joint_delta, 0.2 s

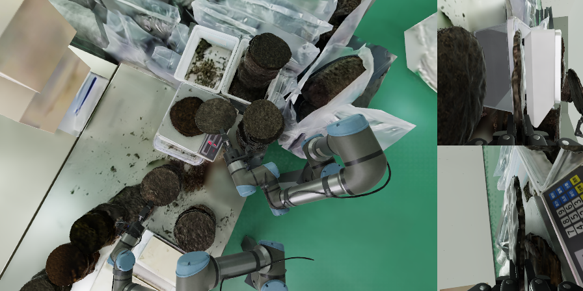R joints -37 -98 -133 -43 15 182, 553 -212 260, 74 -62 -27, -23 14 -96, 9. L joints -60 -142 -72 -114 31 64, 699 272 100, 7 -96 -26, -2 -26 96, 9. Camera 436 23 1415, 8 -15 -99, -86 -50 0

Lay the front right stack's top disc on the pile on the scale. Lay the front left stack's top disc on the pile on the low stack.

R467407514856516216491 L492465487586484466491
